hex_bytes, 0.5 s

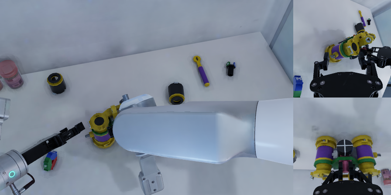R -53 650 335, -19 88 44, -92 -1 -40, 12. L -179 633 314, 57 42 71, 70 -70 -14, 60. Camera 744, 0 84 54, 100 0 0

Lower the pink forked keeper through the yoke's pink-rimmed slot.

8037FE80980B7FD804AD1800800800800800800226
